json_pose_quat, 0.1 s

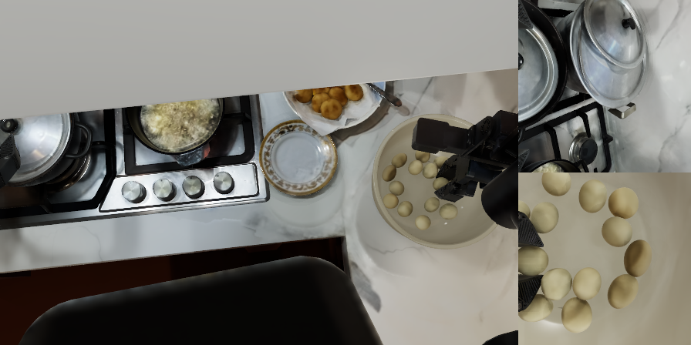R 261 -410 22, -10 4 -99, 93 -34 -11, 26. L 377 340 259, 79 -20 -57, -25 -97 0, 103. Camera 142 -36 874, 21 -2 -98, -10 -99 0
{"right": {"position": [0.261, -0.410, 0.022], "rotation": [0.045, -0.819, -0.571, 0.031], "gripper": 0.026}, "left": {"position": [0.377, 0.340, 0.259], "rotation": [0.057, 0.880, -0.113, 0.459], "gripper": 0.103}}

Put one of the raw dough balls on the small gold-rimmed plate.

{"right": {"position": [0.261, -0.410, 0.028], "gripper": 0.024}}
